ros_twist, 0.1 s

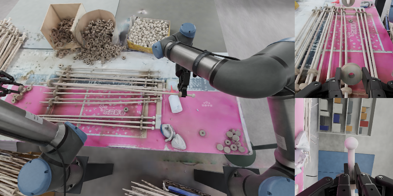R 376 -128 169, -100 1 0, 0 -12 99, 10. L 356 674 192, 3 -84 -54, -100 -5 2, 34. Camera 71 4 748, 43 6 -90, 7 -100 -4

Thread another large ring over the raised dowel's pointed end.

right_twist: {linear: {x: 0.000, y: 0.000, z: 0.000}, angular: {x: 0.00, y: 0.00, z: 0.00}}
right_gripper: {position: 0.000}
left_twist: {linear: {x: 0.014, y: -0.118, z: 0.135}, angular: {x: -1.03, y: -0.06, z: -0.08}}
left_gripper: {position: 0.000}
